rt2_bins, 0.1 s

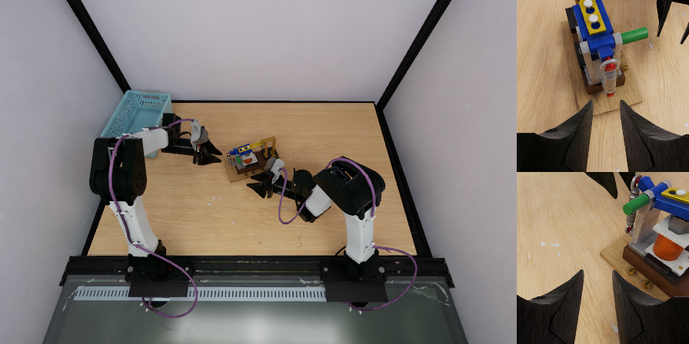R 288 19 84, 39 92 -3, 92 -39 -3, 30. L 380 140 104, 4 -96 -27, -100 -4 -3, 28. Camera -119 -3 849, 50 0 -86, 0 -100 0

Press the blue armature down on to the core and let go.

0 128 128 128 128 128 128 169 128 128 128 128 128 128 173
